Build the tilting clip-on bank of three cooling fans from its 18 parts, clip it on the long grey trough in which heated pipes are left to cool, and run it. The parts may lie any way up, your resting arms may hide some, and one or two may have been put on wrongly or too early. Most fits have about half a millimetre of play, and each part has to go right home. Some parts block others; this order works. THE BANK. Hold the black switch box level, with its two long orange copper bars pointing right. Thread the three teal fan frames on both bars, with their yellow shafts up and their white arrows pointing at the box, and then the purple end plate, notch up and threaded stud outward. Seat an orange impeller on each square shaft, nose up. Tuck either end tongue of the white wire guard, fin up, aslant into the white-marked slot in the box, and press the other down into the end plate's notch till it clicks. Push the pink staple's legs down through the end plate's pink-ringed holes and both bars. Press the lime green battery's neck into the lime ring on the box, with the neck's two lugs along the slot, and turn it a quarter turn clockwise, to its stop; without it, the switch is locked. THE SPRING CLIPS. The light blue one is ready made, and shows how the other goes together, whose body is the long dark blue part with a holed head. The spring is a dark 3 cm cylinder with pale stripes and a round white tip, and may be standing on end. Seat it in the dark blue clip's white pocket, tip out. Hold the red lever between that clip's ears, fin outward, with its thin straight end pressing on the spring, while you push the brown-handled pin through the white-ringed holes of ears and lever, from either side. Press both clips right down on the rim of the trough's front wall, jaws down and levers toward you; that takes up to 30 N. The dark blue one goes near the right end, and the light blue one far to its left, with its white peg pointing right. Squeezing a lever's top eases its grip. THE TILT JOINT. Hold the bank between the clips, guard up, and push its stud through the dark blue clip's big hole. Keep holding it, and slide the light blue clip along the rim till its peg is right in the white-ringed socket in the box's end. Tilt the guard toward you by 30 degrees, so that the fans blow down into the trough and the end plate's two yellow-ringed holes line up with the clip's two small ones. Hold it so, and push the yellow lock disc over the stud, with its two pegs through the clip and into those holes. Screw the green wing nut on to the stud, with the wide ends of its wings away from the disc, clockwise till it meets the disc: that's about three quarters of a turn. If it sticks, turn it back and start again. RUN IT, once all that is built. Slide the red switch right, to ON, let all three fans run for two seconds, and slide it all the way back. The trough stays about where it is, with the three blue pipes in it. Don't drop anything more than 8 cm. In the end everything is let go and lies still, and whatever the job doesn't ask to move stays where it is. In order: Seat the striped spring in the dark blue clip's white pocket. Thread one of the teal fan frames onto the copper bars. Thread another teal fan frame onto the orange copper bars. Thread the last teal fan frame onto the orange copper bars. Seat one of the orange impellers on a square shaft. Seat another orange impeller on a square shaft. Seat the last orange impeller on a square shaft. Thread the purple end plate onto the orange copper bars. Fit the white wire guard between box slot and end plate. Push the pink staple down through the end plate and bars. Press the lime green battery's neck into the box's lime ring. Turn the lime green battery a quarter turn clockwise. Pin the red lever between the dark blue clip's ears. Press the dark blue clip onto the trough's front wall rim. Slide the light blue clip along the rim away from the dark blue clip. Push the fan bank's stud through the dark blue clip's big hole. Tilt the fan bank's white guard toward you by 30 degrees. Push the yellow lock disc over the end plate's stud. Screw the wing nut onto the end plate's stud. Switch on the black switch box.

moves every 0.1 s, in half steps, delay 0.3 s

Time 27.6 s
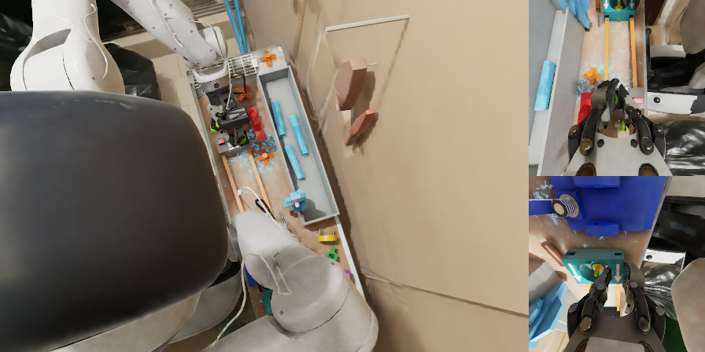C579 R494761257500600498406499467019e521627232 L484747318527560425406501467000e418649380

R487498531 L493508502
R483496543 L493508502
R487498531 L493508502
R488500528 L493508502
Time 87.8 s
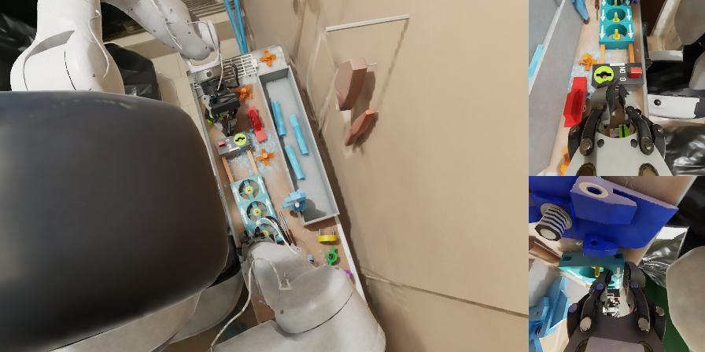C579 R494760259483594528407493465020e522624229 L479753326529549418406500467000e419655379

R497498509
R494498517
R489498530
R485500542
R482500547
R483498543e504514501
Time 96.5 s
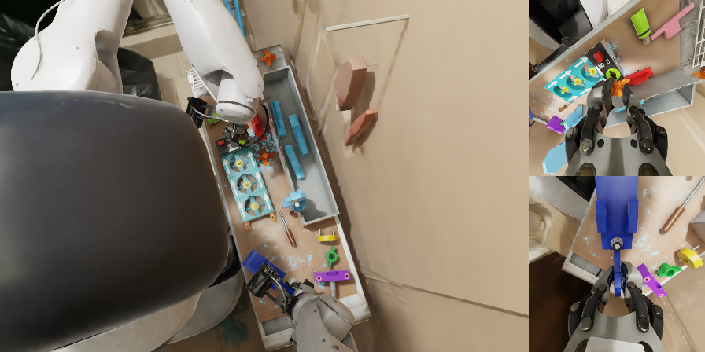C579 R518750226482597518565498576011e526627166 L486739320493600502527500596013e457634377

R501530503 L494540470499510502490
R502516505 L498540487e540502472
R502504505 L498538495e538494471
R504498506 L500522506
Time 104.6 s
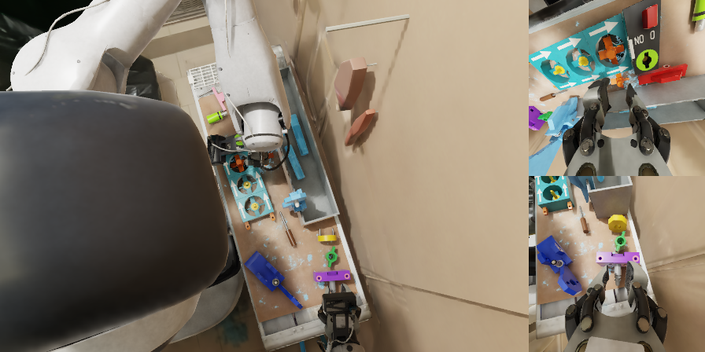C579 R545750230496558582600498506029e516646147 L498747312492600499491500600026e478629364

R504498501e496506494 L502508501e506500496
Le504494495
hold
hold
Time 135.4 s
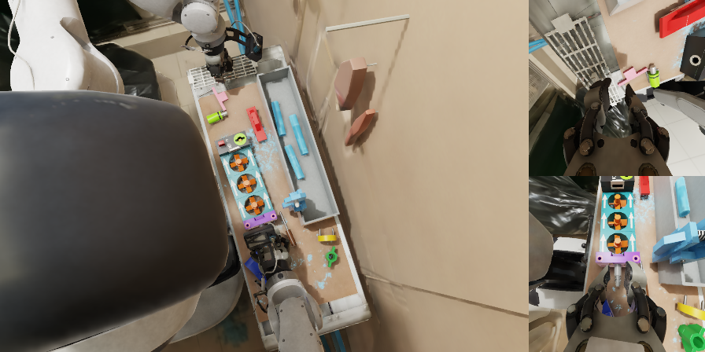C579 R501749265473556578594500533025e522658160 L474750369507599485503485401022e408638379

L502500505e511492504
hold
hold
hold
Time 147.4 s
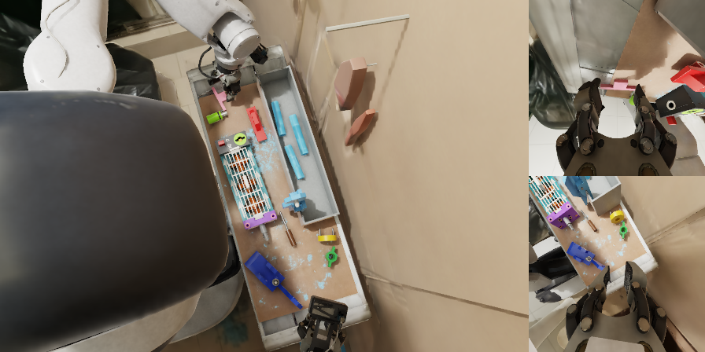C579 R534726220517576563597500475025e479646124 L474760360481597486558500418053e430644382

L499512502
L497510501
L498510499
L500506500500498500460
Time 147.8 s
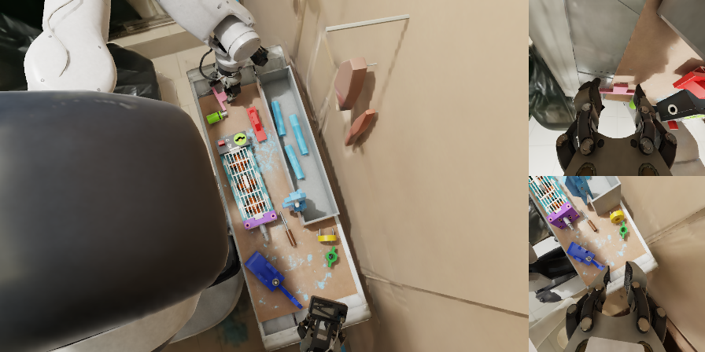C579 R534726220517576563597500475025e479646124 L474762360481597486558500418053e431645382

L500502500500498500460
L499500502500500500460
L499500502500500500475
L501500503500500500475
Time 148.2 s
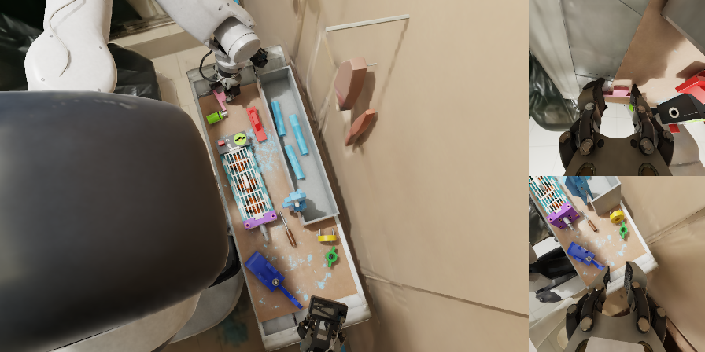C579 R534726220517576563597500475025e479646124 L474763360481597486558500419025e432645382

L501500503500500500475
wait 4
L497498509
L496496518
L496476518
L499454510
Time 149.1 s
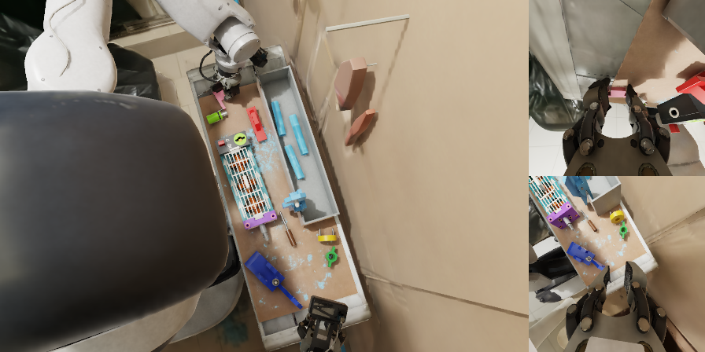C579 R534726220517576563597500475025e479646124 L474763360481597486558499418025e431645382

L509424482491510495490
L517402457481520487490
L526408431472532477490
L530424415465540473490
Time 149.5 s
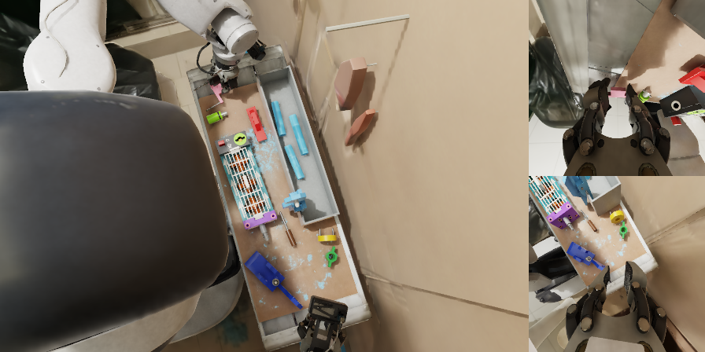C579 R534726220517576563597500475025e479646124 L473755362481597484556498417025e426641382

L531440401463546468490
L532450397462546463490
L529458394463544460490
L531462394465544456490
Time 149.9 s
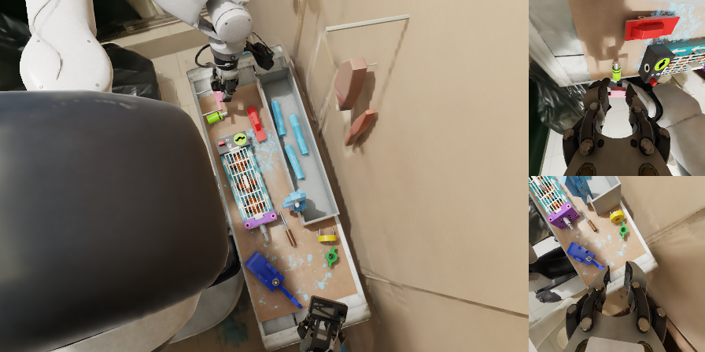C579 R534726220517576563597500475025e479646124 L479739345492593465527468409025e420637382

L527468393468542453490
L526474390469540451490
L523478387469540449490
L522482389472538446490
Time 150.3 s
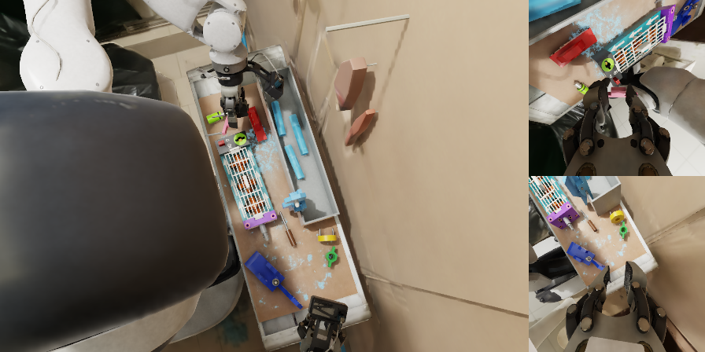C579 R534726220517576563597500475025e479646124 L486731326505583445488446417025e419637382

L522486389474532442490e528542499
L522488389474530440490e531554496
L519492386474526440490
L523496387478524437490
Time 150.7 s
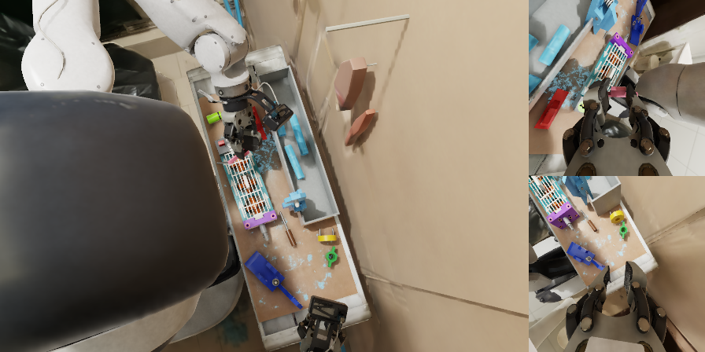C579 R534726220517576563597500475025e479646124 L493726301519563425439448441025e426642382

L521502399483518441490
L518508407485514446490
L510518429489510460490e524572473
L505524449490506473490e514564473
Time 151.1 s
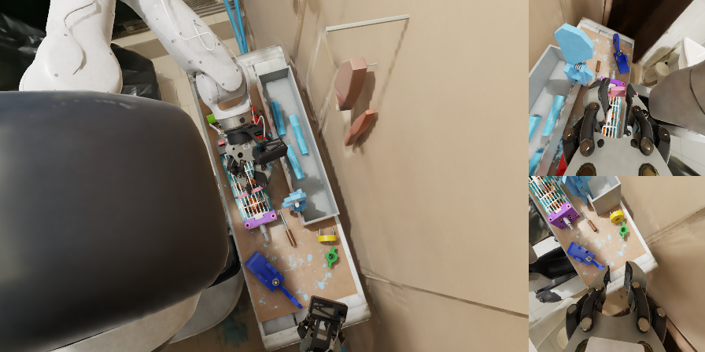C579 R534726220517576563597500475025e479646124 L499725282529542414414472458025e432653380

L506532477494500487490
L501536490
L501522498
L499506497
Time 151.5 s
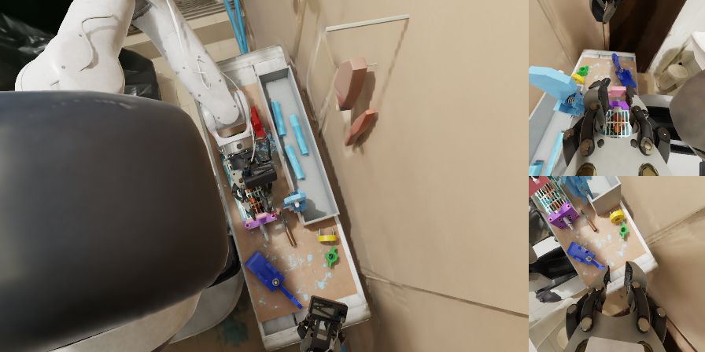C579 R534726220517576563597500475025e479646124 L501729268532526409406495465025e438666376

hold
hold
L496500499
L496502499501502503490
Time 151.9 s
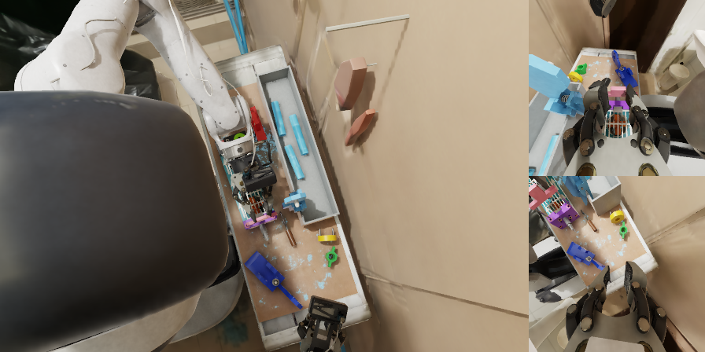C579 R534726220517576563597500475025e479646124 L501732269533526409407495465025e439668374

L496502501
L498500499503502503490
L498500499
hold
hold
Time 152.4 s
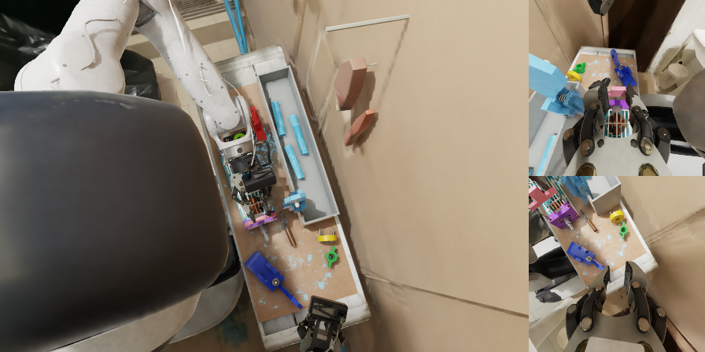C579 R534726220517576563597500475025e479646124 L501733268531528409406493465025e439668374

hold
L498502499
L498506499
L498510499
L500510500
L500506500
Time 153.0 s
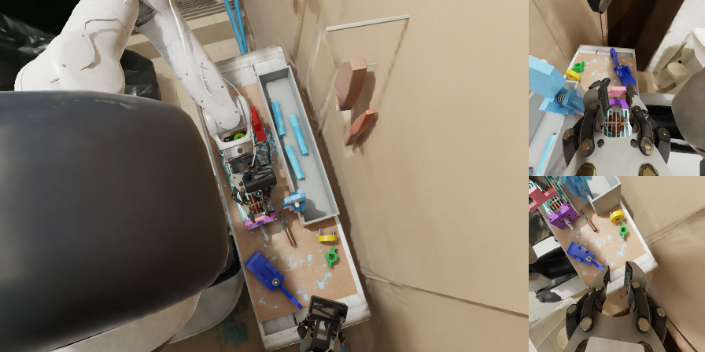C579 R534726220517576563597500475025e479646124 L500733268531529409406493466025e439668374

hold
hold
hold
L500512500
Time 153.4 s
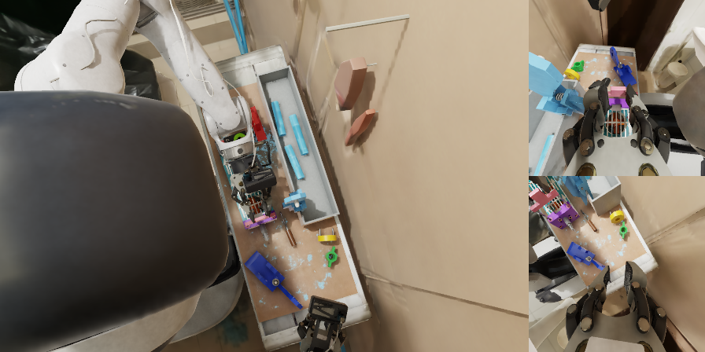C579 R534726220517576563597500475025e479646124 L500734268531529409406493466025e440669374

L500522500
L497526501
L499522502
L499518502
L500514500
L500512500
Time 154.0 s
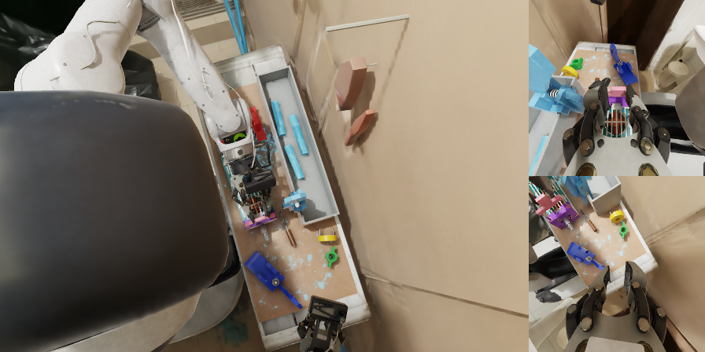C579 R534726220517576563597500475025e479646124 L500738268531528409406493466025e440671373

L500512500
L500512500
L500510500
L500510500
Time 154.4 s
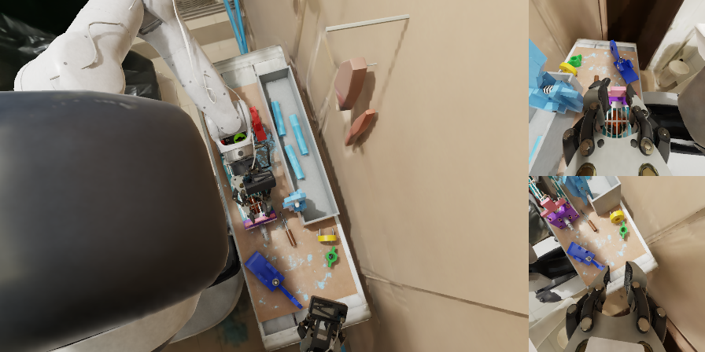C579 R534726220517576563597500475025e479646124 L500741269531529409406493466025e441672372

L500506500
hold
hold
hold
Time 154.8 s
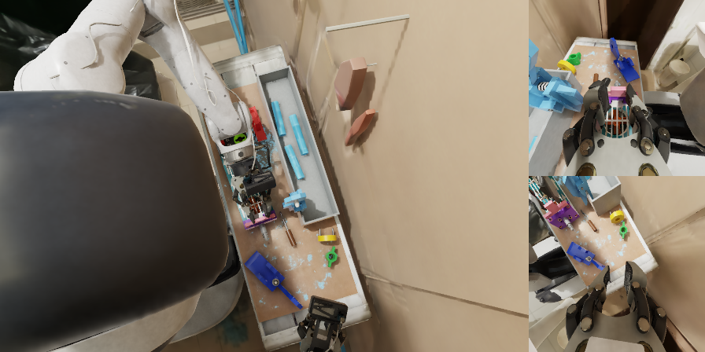C579 R534726220517576563597500475025e479646124 L500743268531529409406493466025e441673371

hold
L500506500
L500510500
L500510500
L500508500
L500504500
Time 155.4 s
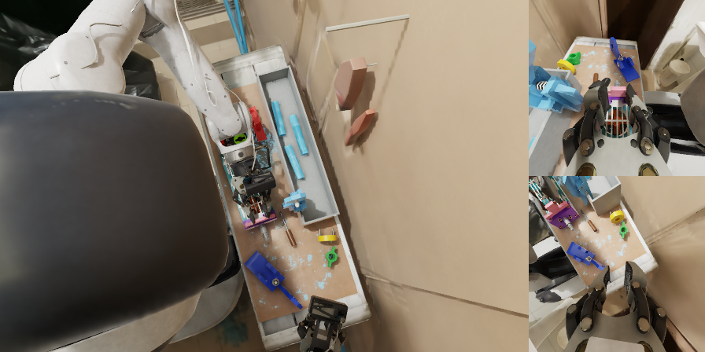C579 R534726220517576563597500475025e479646124 L500744268531529409406493466025e441673371

hold
hold
hold
L500502500500500500514
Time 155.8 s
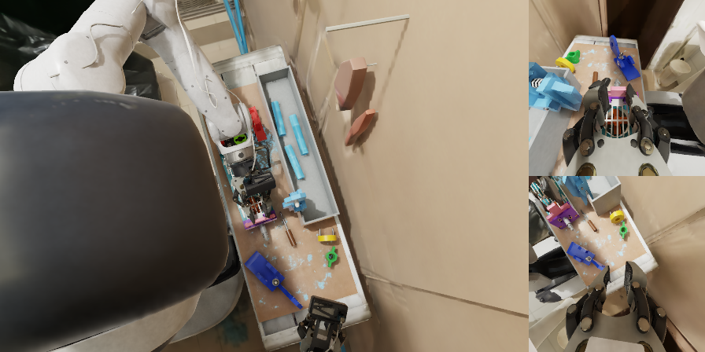C579 R534726220517576563597500475025e479646124 L500745268531528409406493466025e442674371

L500502500500500500510
L499500502500500500507
L500498500
hold
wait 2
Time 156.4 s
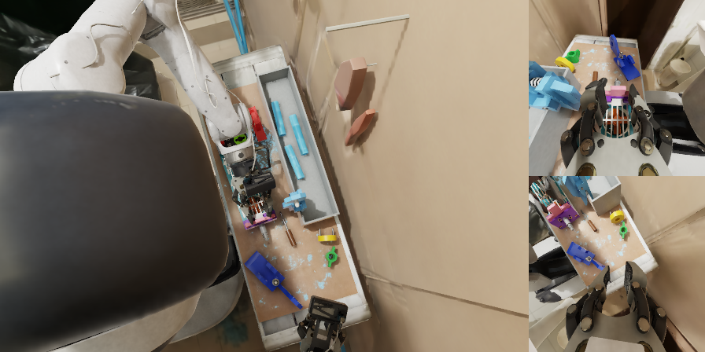C579 R534726220517576563597500475025e479646124 L500745268531529409406493466034e440672372

hold
L493476519
L487452536
L475460572503500499500
L460476596503500497500
L452490612513498488500
L451490610523496478500
L448490607534496470500e422414517
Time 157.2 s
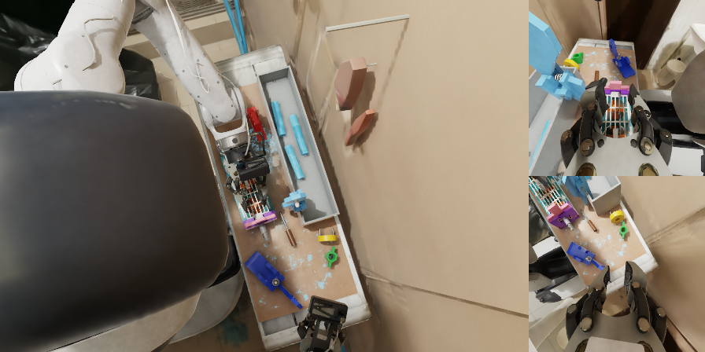C579 R534726220517576563597500475025e479646124 L496738278531528409406494467034e435665376

L448492605542498464500e425408510
L451494597550500460500
L454496594555502458500
L456498584558506461500
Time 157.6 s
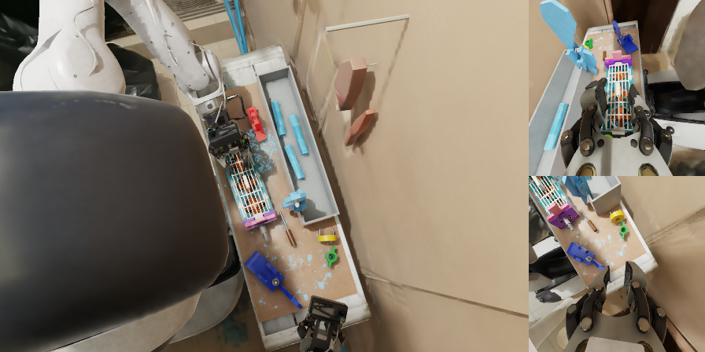C579 R534726220517576563597500475025e479646124 L485735303540541418409524467034e420646380

L458502576561508464500
L463504568563510467500
L465506562561512471500
L470508555562514475500
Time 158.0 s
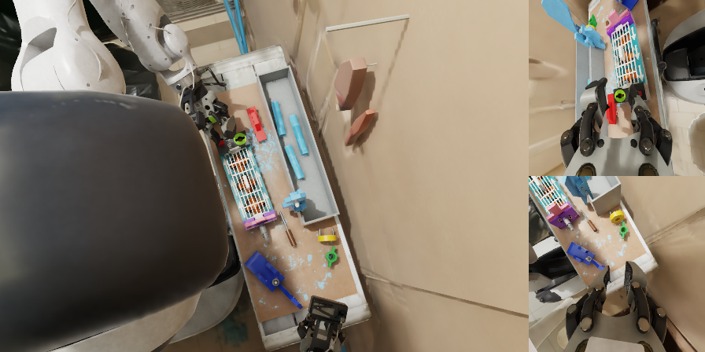C579 R534726220517576563597500475025e479646124 L477735322553558438422562490034e411629379

L471512551565516478500
L476514545566518481500
L477516541567518485500e514496503
L481518531563518490500e518510509
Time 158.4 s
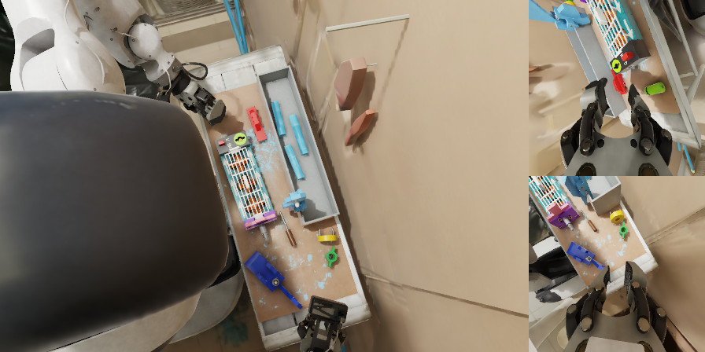C579 R534726220517576563597500475025e479646124 L472737334562570463438572532034e409621378

L483520519557518495500
L488520509547516498500
L492518504539512499500
L496520501534512499500
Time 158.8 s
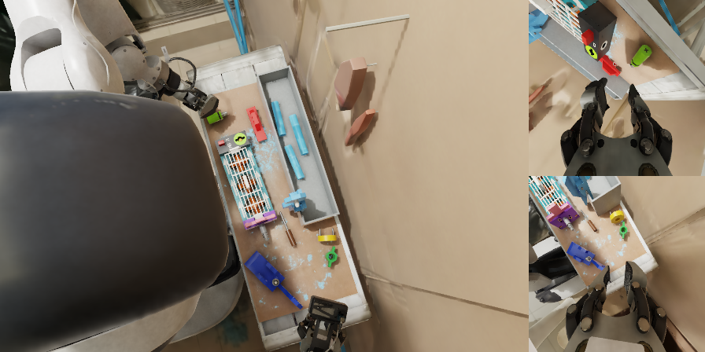C579 R534726220517576563597500475025e479646124 L468741343565576491451551571034e410622378

L495522496533512503500
L496524492535510504500
L500526487533510503500
L504532478530512504500
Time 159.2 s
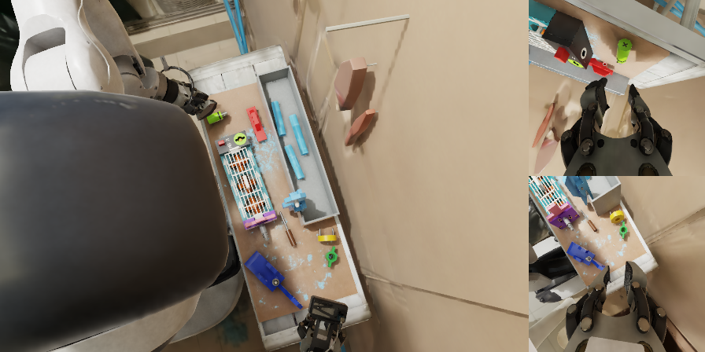C579 R534726220517576563597500475025e479646124 L467746345564576507458527587034e412631380

L504536478532512507500
L502524484518506504500
L501508492
hold
